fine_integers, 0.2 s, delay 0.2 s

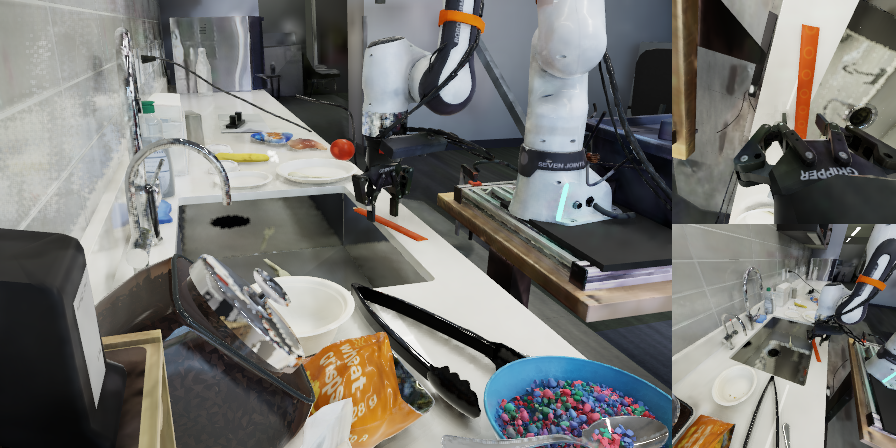R 328 -61 187, -2 -1 -100, 93 35 -2, 56. Camera 639 931 553, -20 -92 -35, -98 21 0
32751,-6139,18655,-17774,-25747,244,5581

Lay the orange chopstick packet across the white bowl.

33249,-5882,18353,-17958,-25827,-53,5618
